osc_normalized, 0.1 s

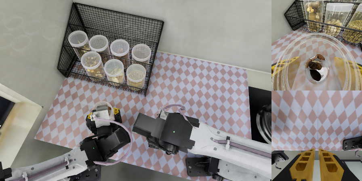R 97 -60 105, -1 -1 -100, -24 -97 2, 8. L 225 163 64, 89 15 -42, 17 -99 0, 81. Camera 56 40 694, 39 -2 -92, -3 -100 1

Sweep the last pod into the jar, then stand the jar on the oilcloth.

[-0.002, 0.003, 0.000, 0.000, 0.000, 0.000, 0.84, 0.004, -0.006, 0.015, -0.007, -0.005, -0.002, -0.54]
